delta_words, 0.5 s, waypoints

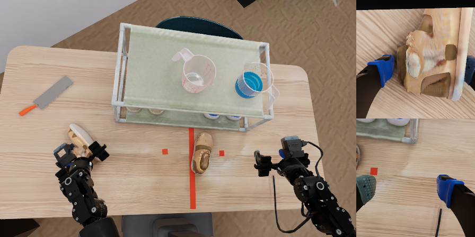R 406 709 103, -5 83 55, 100 0 9, 77. L -162 835 99, -13 88 45, 74 -22 64, 81. Camera 864, 16 95 27, 99 -17 0

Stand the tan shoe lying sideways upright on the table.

R right 0 tipaway 0 open 1 L up 1 away 1 tipaway 0 close 47
